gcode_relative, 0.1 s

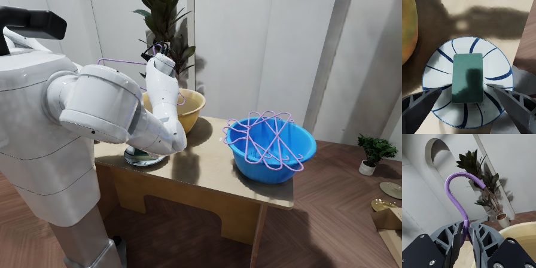R 643 111 385, 79 61 -9, 47 -68 -56, 14. L 384 71 97, 20 -37 -91, -88 -47 0, 79. Camera -286 -516 637, 79 33 -51, 38 -92 0

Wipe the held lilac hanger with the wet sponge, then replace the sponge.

T1 G91 G1 X-0.2 Y-0.4 Z6.6 A0.0 B0.0 C0.0 S0.0
